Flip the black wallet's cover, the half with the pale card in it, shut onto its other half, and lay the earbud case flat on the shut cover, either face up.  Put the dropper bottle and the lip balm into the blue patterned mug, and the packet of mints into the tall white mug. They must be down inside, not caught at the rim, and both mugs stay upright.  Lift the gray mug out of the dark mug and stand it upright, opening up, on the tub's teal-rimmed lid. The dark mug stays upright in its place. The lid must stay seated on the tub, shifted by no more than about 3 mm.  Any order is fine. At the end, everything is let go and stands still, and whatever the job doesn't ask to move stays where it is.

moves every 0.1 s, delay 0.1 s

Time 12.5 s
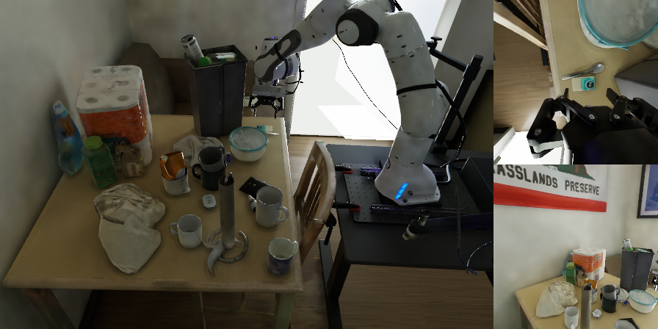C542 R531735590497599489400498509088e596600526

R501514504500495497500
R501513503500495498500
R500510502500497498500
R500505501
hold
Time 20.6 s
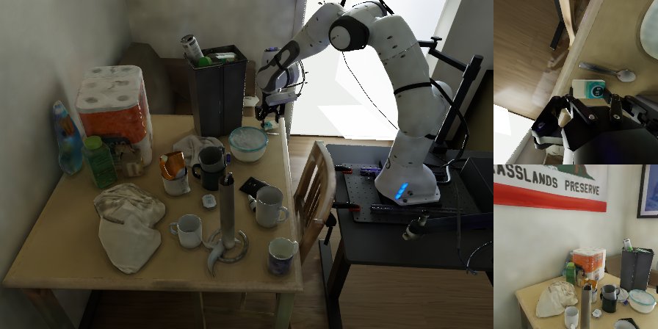C542 R538749596503599490409499458069e594608534

R502508504501497499490
R502508505
R501507505
R502507505
R501507505
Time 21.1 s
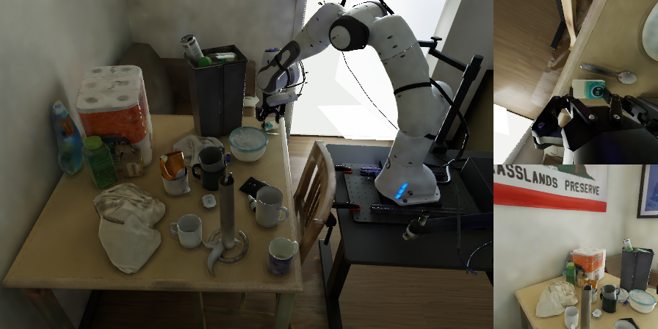C542 R538750596504599489410499456069e595608534

R499505505
R497503505
R495501505
R496501504
R497500502
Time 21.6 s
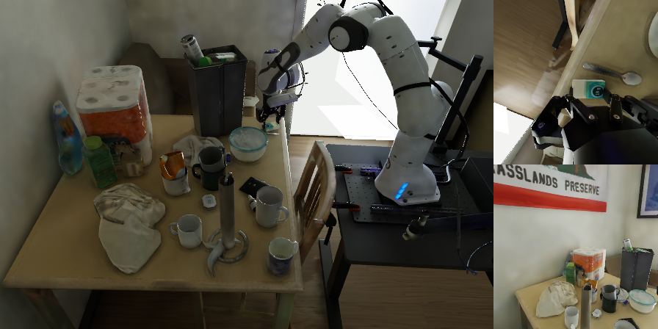C542 R538751596505599490411500455069e594609535

hold
hold
hold
hold
R500500500500501499517
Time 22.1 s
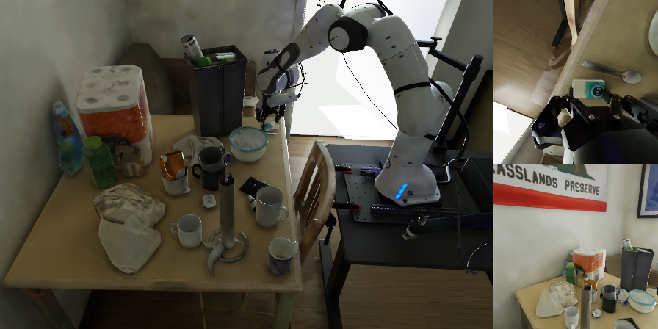C542 R538751597504599490411500455069e594609535

R500500500500501499517
R500500500500501499517
R500500499500500500511
hold
hold
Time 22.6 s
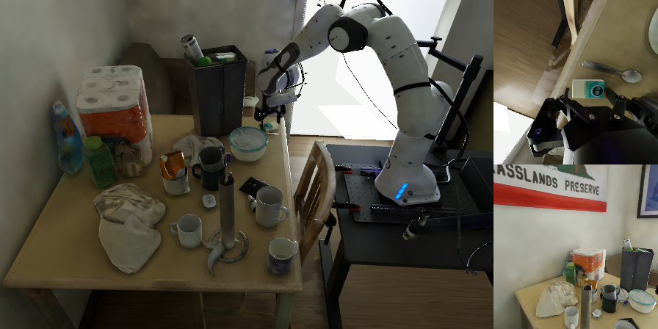C542 R538751597504599491410500456086e595609535

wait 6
R501490500499504502500
R500481500498508504500
R501475500496515507500
R503471500494521510500
R507473498492524512500
R509476496491525513500
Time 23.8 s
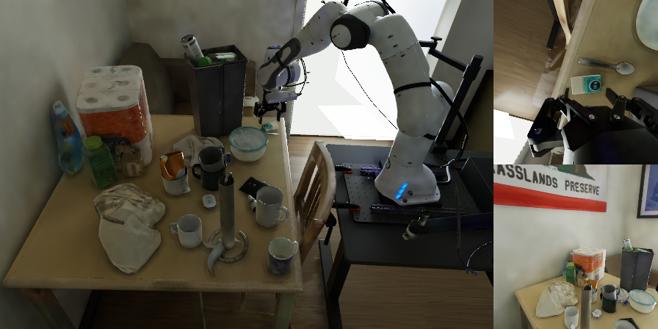C542 R537746599496599487405492471086e597607536

R509479495491525513500
R508481495491525512500
R508483494490524512500
R507484495489524511500
R507484495488524511500
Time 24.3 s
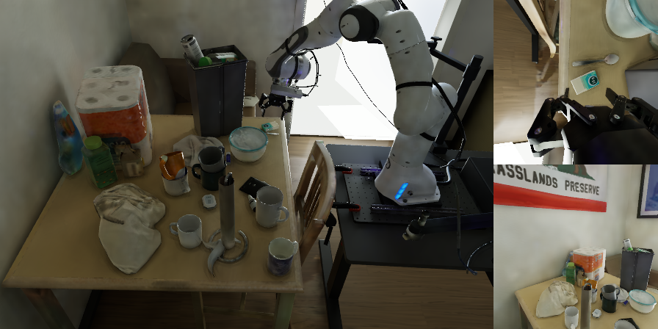C542 R540742599478595480403478502086e605603539

R507484496488524511500
R507484495486524510500
R507483494485523510500
R507483494484523510500
R506482494483522510500
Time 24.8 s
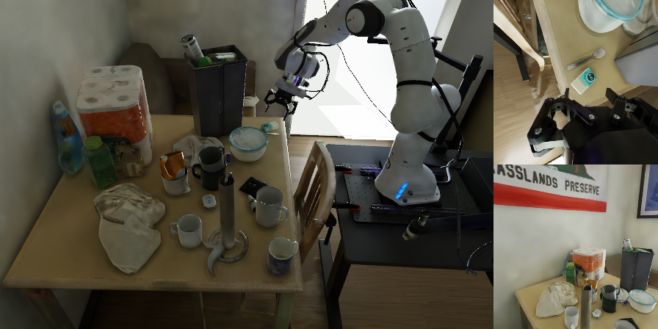C542 R542741600461589475410470533086e611602542

R506482494482521510500
R505481494481521510500
R505482495480521510500
R505483496480520510500
R504484496479520510500
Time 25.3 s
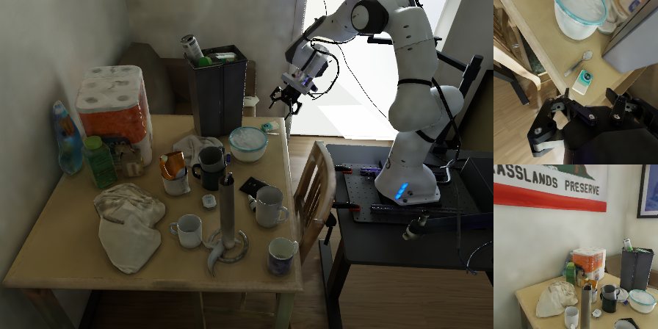C542 R545738600446578469425472560086e616602546

R503486497478519509500
R503488498478519509500
R502489499477518509500
R501491501477517509500
R500492503476517509500
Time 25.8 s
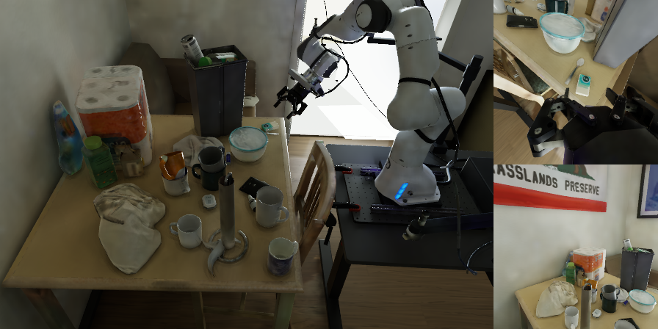C542 R548735599433565463442485580086e621603550

R498496505481514508500
R495499506485511507500
R493501505488508506500
R492502505490507506500
R492500506492506505500
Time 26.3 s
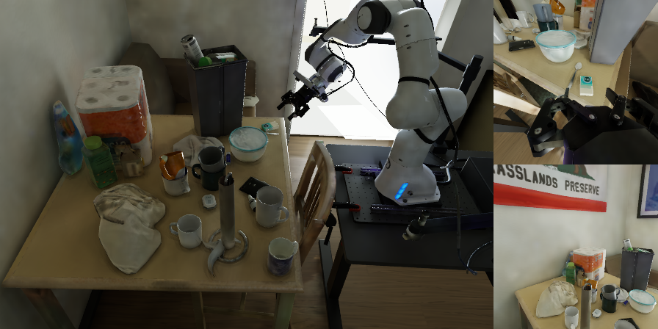C542 R549737599426555461452498588086e624607554

R493498506494505505500
R494495507496504504500
R494492507497503504500
R494491506497503504500
R495491506497503504500
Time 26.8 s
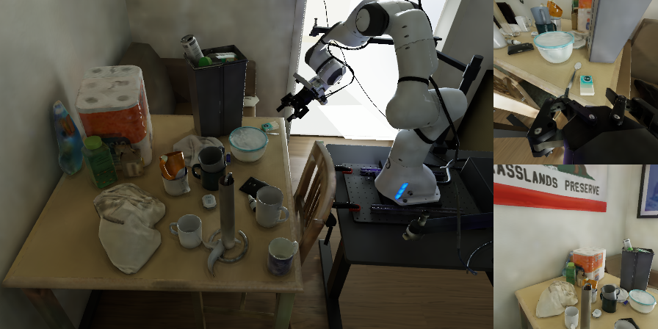C542 R548738599425553461454500589086e624609555

R496494505498503503500
R498497503499502502500
hold
hold
hold
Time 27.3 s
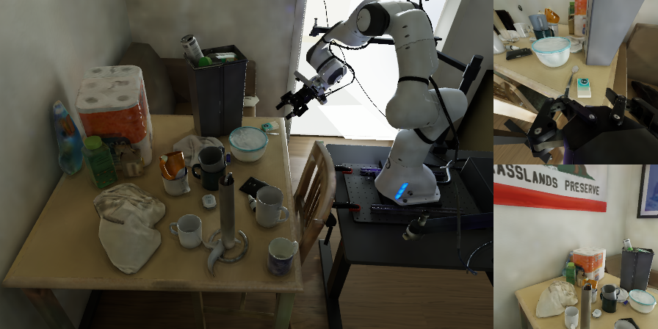C542 R548736600422550462456500590086e625609556

hold
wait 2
R497509498500500500480
R494517497500500500480
R492522497500500500482
R493521498501500500493
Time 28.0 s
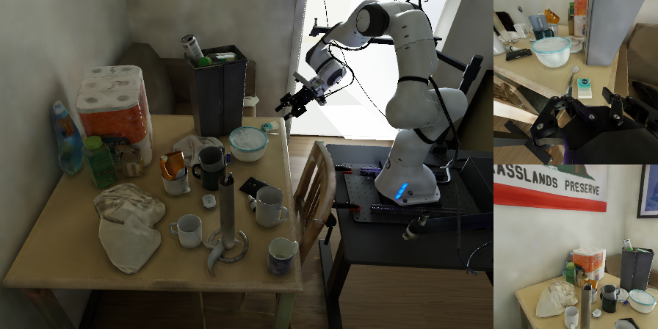C542 R546738599422549461456502590065e625611556

R493520499
R494518500503500499500
R494517501503500499500
R495516501504500498500
R495516501504500498500
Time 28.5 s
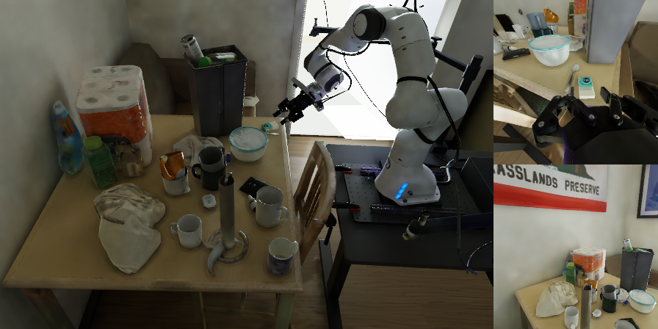C542 R544743598421547461457503590065e624615559

R495516501504500498500
R495516500504500498500
R496514501504500498500
R498512501504499498500
R499509502504499497500
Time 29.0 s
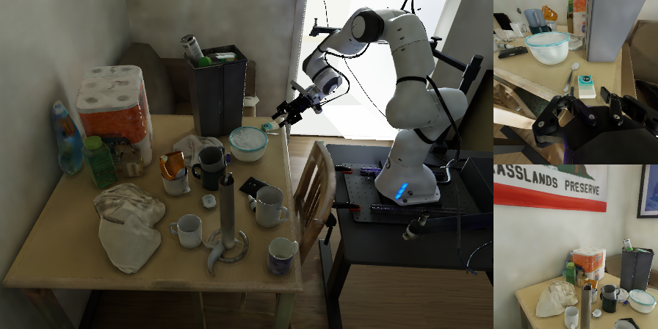C542 R543746598421547461457502590065e623617559

R499508502504499497500
R499507501504499497500
R500507501504499497500
R500506500503499498500
R501504500
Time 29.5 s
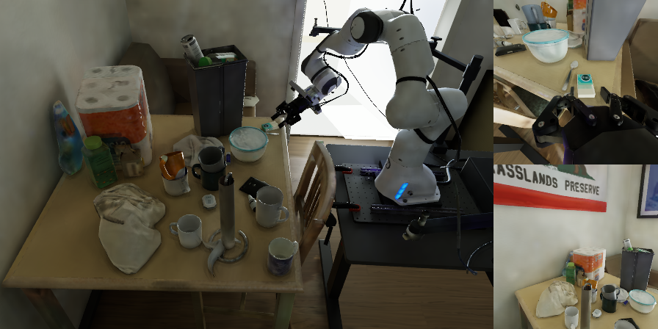C542 R542747598422549462457501590065e622618559

R502502500
R503501500
R502501500
hold
hold
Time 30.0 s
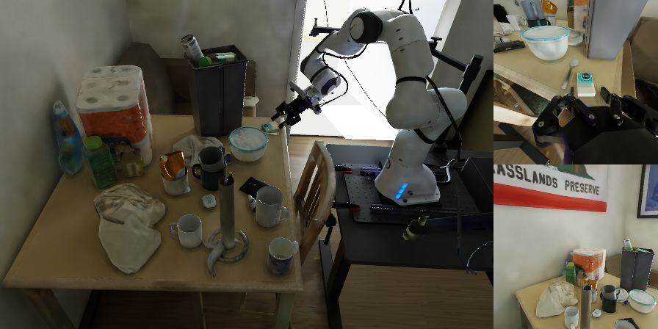C542 R543748599422550462456500590065e621618559

hold
hold
R500499499500500500460
R500499500500501500460
R500499500500501500460
R501499500500500500460
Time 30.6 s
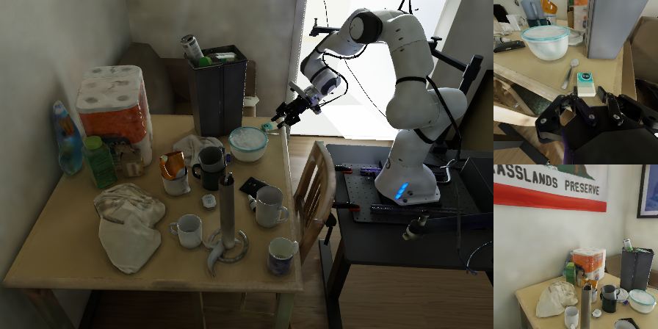C542 R543748599422550462457500590043e621618559

R501499499500500500460
R501499499500500500461
R501499499500500500461
R501499499500500500461
hold
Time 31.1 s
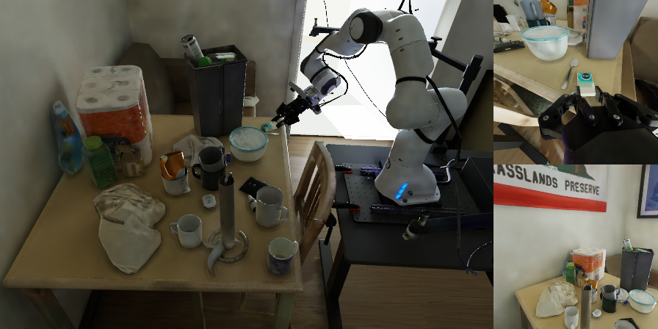C542 R543748599422550463457500590040e622616558

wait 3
R505488501
R510476503501500499490
R513456500504498498490
R514439495506497497490
R510427480509495496490
R506423466511493494490
R504424455513492492490
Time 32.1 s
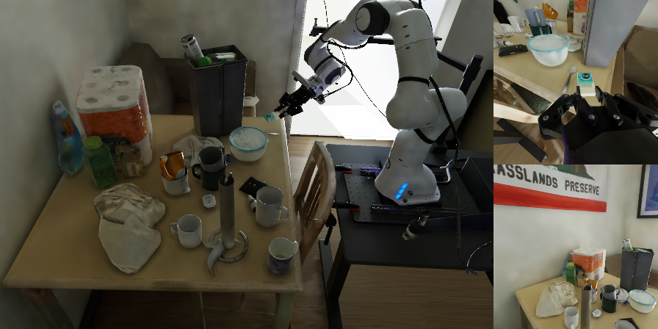C542 R545730599423553466455493589040e624603549

R503426450515492490490
R503432445516492489490
R504436441517492488490
R505451441515492488490
R505464443514493489490
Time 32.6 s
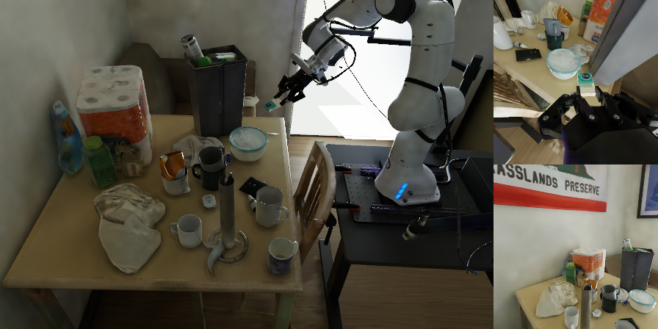C542 R542706581431566470445480581040e627583525

R505475446513493490490
R505485462509495492490
R504491463509495492490
R502495462510495492490
R499497457511494491490
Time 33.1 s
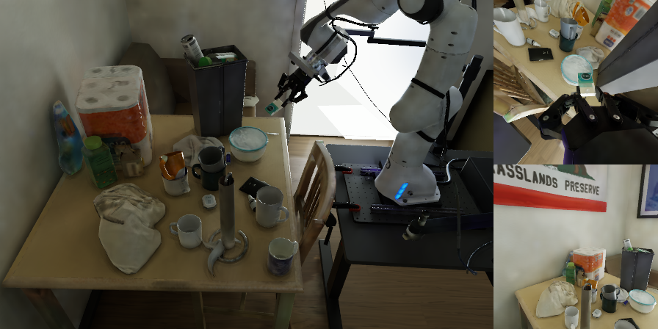C542 R542700565439575475438474574040e632575507

R498496465509495492490
R498494464509495492490
R498494463510495492490
R497495458511494492490
R497495466509495493490
